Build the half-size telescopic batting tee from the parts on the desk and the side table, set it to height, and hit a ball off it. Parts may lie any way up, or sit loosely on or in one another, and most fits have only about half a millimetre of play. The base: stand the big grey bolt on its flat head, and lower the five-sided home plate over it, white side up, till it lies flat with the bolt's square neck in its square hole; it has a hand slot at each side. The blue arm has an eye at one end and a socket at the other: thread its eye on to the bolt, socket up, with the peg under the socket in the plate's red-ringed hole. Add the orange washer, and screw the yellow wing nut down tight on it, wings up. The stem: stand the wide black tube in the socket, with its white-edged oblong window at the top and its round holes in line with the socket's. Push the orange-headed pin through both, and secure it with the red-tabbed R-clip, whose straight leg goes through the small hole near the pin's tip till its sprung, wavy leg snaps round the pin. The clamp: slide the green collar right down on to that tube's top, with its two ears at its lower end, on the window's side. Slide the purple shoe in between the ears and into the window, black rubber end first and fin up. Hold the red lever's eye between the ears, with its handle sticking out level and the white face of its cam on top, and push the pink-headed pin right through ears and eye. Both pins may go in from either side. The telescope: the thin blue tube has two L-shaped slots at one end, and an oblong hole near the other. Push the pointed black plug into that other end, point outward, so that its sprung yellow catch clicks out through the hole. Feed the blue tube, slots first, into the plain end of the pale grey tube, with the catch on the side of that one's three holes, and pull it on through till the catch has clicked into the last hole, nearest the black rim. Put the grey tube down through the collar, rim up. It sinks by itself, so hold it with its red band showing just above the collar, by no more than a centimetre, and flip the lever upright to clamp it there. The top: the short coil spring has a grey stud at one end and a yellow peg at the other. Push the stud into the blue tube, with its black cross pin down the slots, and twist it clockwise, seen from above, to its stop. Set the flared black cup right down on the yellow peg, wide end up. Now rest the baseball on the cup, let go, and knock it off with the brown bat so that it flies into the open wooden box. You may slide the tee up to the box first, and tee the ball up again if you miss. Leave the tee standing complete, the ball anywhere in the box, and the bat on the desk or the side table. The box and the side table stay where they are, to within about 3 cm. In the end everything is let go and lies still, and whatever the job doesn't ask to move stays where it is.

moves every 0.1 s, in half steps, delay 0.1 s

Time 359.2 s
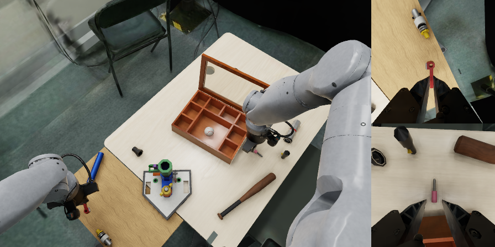C562 R564722344510599491437499423031e575587320 L419712294500600498407499463006e402595239

R503512496
R503508496
hold
hold
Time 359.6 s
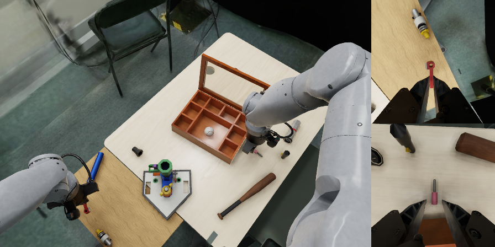C562 R565723343510599491437499423031e574589320 L419712294500600498407499463006e402595239

hold
hold
R500500500500500500469
R500500500500500500469
R500500500500500500482
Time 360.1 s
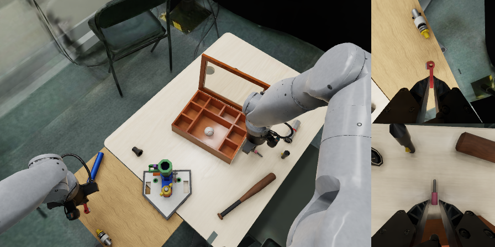C562 R565723343510599491437499423014e574589320 L419712294500600498407499463006e402595239

R500500500500500500490
R500500500500500500490
R500500500500500500490
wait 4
R500490500
R500482500
R500464502
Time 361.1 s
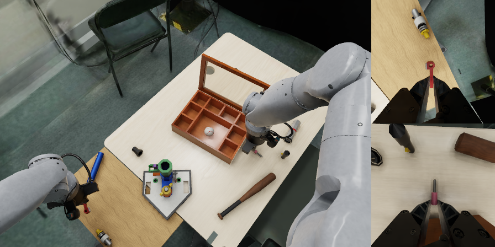C562 R564723343510599490437499423011e575588320 L419712294500600498407499463006e402595239

R502450502
R499450504
R499456504
R499476504
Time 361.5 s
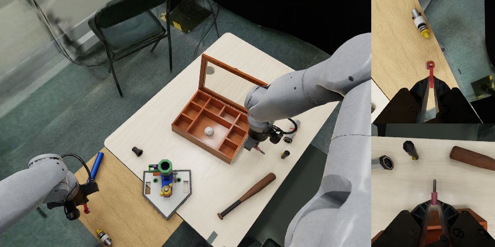C562 R565714343510599490437499423011e578582319 L419712294500600498407499463006e402595239

R499490504
hold
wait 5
R491488505498506500490 L508498503507498497494
R480476509498514500490 L513496506512494492494
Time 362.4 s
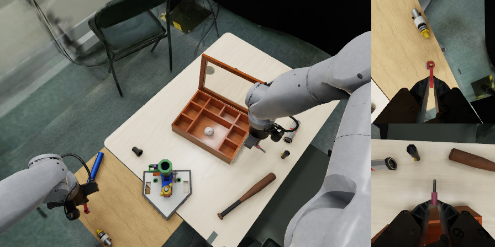C562 R564712343510599490436499423011e579580318 L420712294500600499407500462006e402595239

R458464521498524498490 L521492510518488487494
R445456527498532498490 L524490512525486484494
R459472524500518500490 L517494505516492491494
R458478519498518500490e463488512 L518498501514492490494
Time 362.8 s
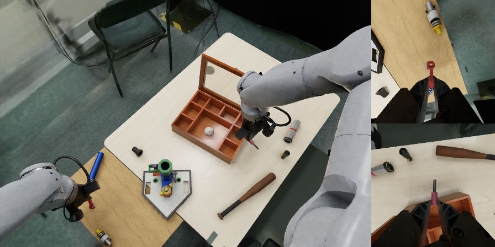C562 R557705346509599486423498436011e576578319 L423710297508599513411513457006e399595232

R445478515496530497490e447486515 L527494511521488485494
R452480518499520496490 L520496503516490487494
R450486510500512498490 L516496503514492490494
R437490501498516498490 L519494507516490489494
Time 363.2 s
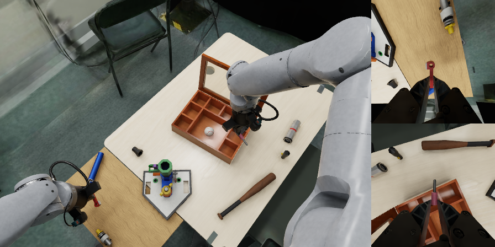C562 R548701348508598482414498450011e569576321 L427709299514596526415525454006e397595227

R423490499498516500490e435492511 L523496506516490487494
R449496499498510498490e448492507 L514498500512494492494
R453496500501508496490 L514498500512492492494
R440496496500512498490 L519494507516490489494
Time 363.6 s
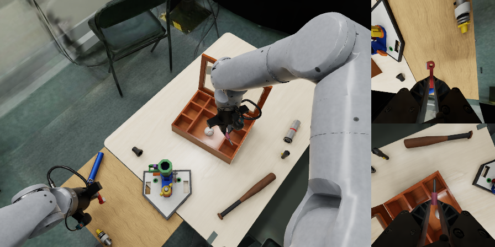C562 R536699348507598480409498460011e559575322 L430707300519591537420536452006e396597222

R424496493498512500490 L523496506516490487494
R448498497498508500490 L516498503510494491494
R450500496500506498490 L514498502512494492494
R439502490498510498490 L517494507516490491494
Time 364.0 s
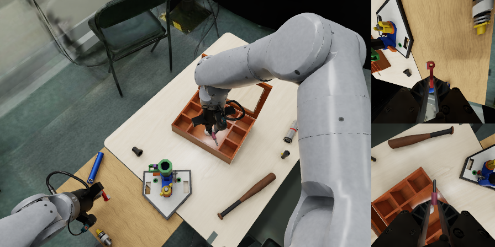C562 R524698347505598479405498468011e551575323 L433706302523585547426546452006e396598218

R423502487498510500490 L522498502516490489494
R449502491 L518498501512494492494
R449502491500506498490 L514498502512494492494
R437502489500510498490 L517494507516492489494
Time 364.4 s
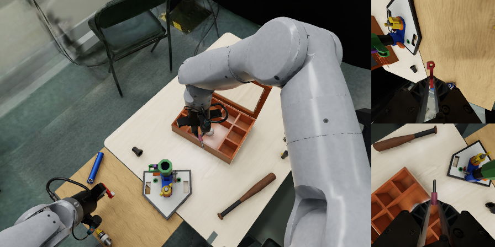C562 R513698345505597477403498474011e543576323 L437704304525578557432556453006e395600215

R423502487500510500490 L522496504516490487494
R449502491 L516500501510492491494
R449504491500506500490 L516500503512494492494
R437506489498510498490 L517494507516492489494
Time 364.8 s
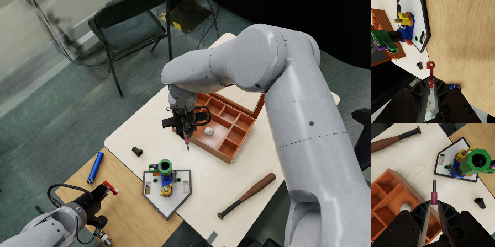C562 R501698343503597476402499481011e535578322 L440703305527570566439565456006e396603213

R423508485498510500490 L520498503516490489494
R447508489 L512500500510492491494
R449508489500506500490 L516500501512494492494
R437510489500510498490 L521492510518490489494
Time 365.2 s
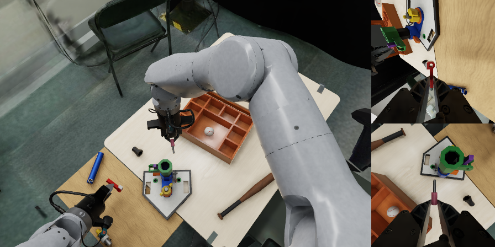C562 R490698341502597475401499487011e528582320 L442701307527561575446574460006e396606212

R421512485498510500490e464544488 L525496506516490487494
R432512480498508500490e471540489 L529496507521488483494
R443512476498508500490 L531492511527486482494
R469508470 L535496506525486482494
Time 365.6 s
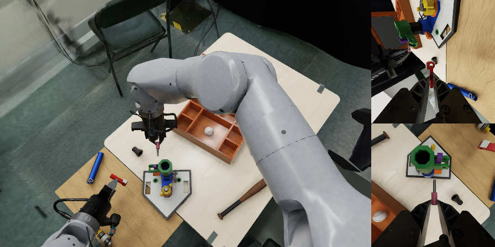C562 R477700338502597474400500495011e523587318 L446698310525545586457585469006e398612211

R485504467 L537496508526484480494
R497502479 L537494510528484480494
R497498495 L537496508528486480494
L535494508526484480494
